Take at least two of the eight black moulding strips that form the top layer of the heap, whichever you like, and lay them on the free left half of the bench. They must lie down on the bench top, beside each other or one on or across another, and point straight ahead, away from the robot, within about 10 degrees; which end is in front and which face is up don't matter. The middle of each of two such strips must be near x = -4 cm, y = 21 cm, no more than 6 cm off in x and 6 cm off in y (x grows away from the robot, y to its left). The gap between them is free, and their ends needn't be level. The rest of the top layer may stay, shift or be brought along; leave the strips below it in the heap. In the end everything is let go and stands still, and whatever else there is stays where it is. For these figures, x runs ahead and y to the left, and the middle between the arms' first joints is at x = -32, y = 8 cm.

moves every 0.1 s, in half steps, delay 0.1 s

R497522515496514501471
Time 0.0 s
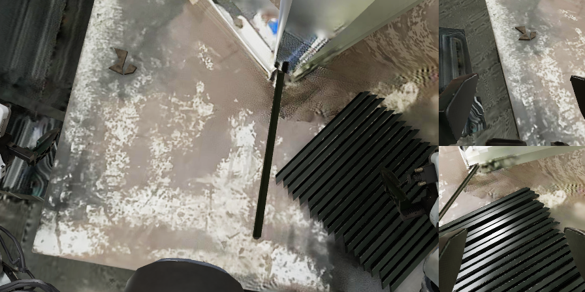C576 R568691295477561576597504526082e565687230 L430694310538559571589497455082e422689247

R494546530491530504471
R490560539487540505482
R492560537486542501500
R491558533484542502500
R491556531482542502500
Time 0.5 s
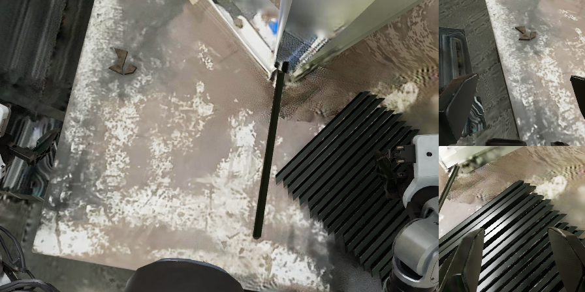C576 R566702302491566575599510503053e558691237 L430694310538559571589497455082e422689247

R492548526478544501500
R494546520473544498500
R493540514471542498500
R488534511471540500500
R483528508469538501500
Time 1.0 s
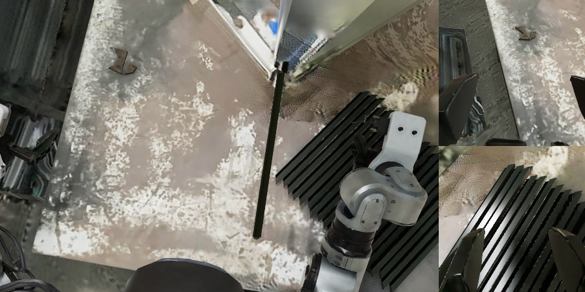C576 R562713309509577563595512471053e539693252 L430694310538559571589497455082e422689247

R480524504469536501500
R480522500468534503500
R475520499468534505500
R481512498478522503500
R475512499483516506500
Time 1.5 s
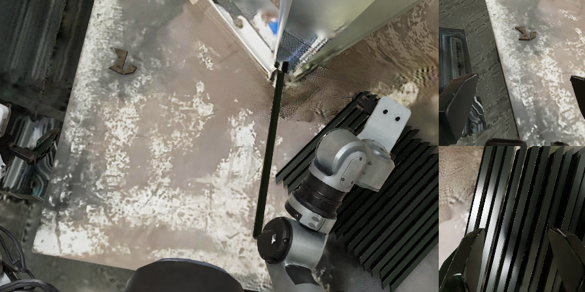C576 R559719309520590539582507443053e525683263 L430694310538559571589497455082e422689247

R480506502484516503500
R472498512487514505500e472438523
R479500509490508502500e479454515
R484500503490506500500
R490498502489508498500
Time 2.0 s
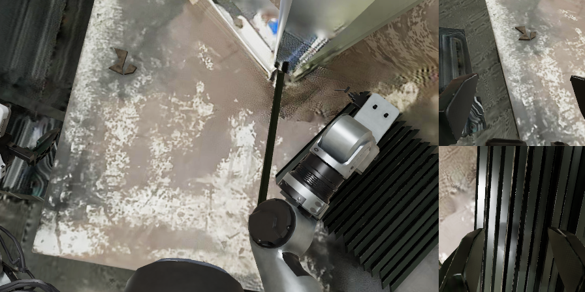C576 R554722308519595525574503432053e521673267 L430694310538559571589497455082e422689247

R484492510492510500500
R483492514492510502500
R487488515494508499500
R491486516
R495484515
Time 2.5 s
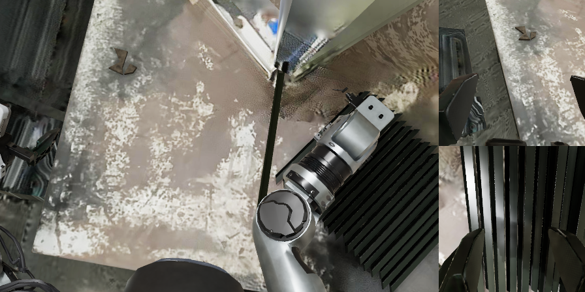C576 R552724306518598512567497426053e522668268 L430694310538559571589497455082e422689247

R502482516507496494500
R504480518507496494500
R504480518507496494500e497484503
R506478517506496492500
R507486511503496495500
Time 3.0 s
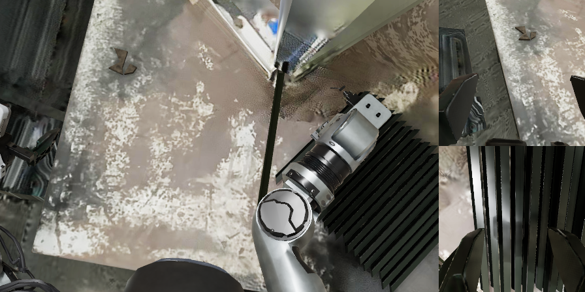C576 R551723307518597514567498426053e521667269 L430694310538559571589497455082e422689247

R503494505
R499494506
R498496502
R498496502
hold
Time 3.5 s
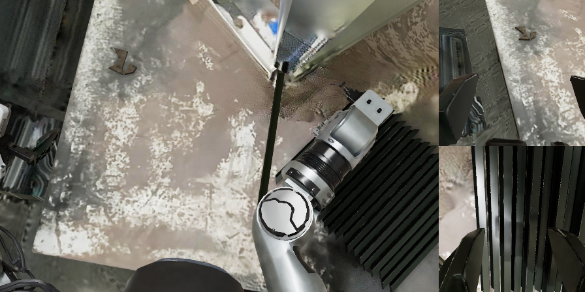C576 R552722308519597515568498427053e521666269 L430694310538559571589497455082e422689247

hold
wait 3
R500506500
R502512500
R504518499
R502518498
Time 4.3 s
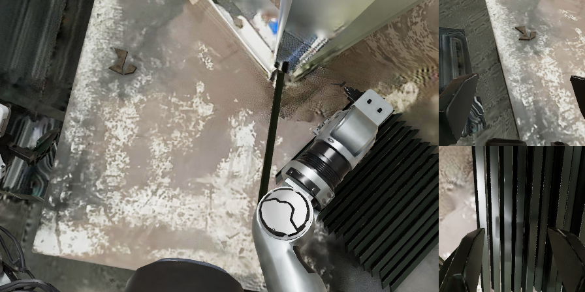C576 R552723308519597515568498427053e521666269 L430694310538559571589497455082e422689247

R502518498
R500518498
R499522496
R496518499
R496518501
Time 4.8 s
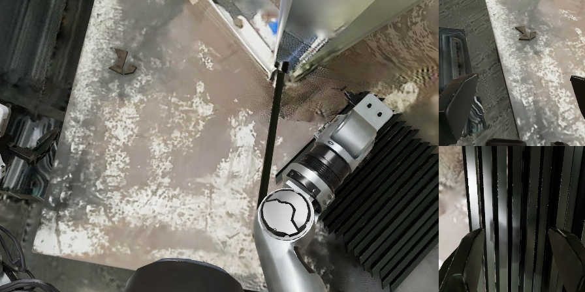C576 R553726308520597514568497427053e522668269 L430694310538559571589497455082e422689247

R496518501
R496520499e498502498
R500520498
R499514496
R502508500
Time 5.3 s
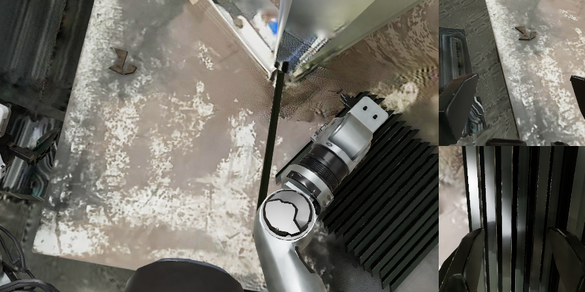C576 R552729308519597515568498427053e522668268 L430694310538559571589497455082e422689247

R502506498
R502504498
R502504498
R502504498
R502504498
hold
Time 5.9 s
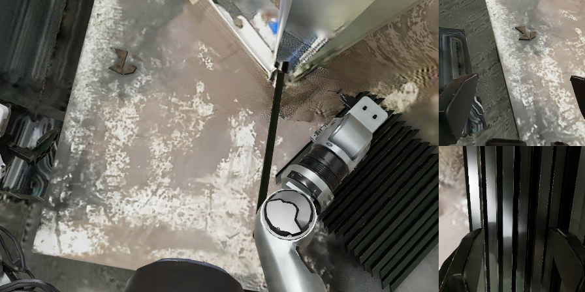C576 R552729308519597515568498427053e522668268 L430694310538559571589497455082e422689247

hold
hold
hold
R500500500500500500460
R500500500500500500460
R500500500500500500462
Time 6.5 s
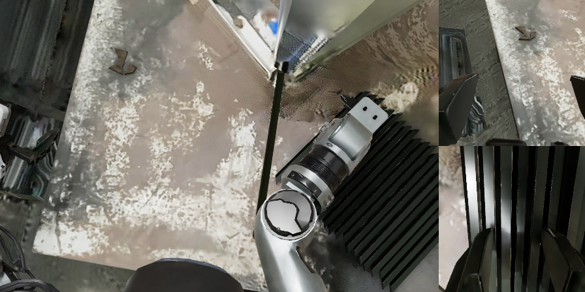C576 R552730308519597515568498427032e522668268 L430694310538559571589497455082e422689247

R500500500500500500477
R500500500500500500477
R500500500500500500477
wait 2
R500498500
R500494500
R500480500
R498464500
R496456501
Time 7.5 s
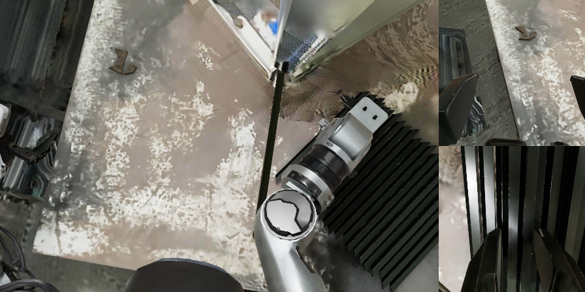C576 R552728308518597515568498427025e522668268 L430694310538559571589497455082e422689247

R492458502
R492474502
R496486501
R500492500
R500492502
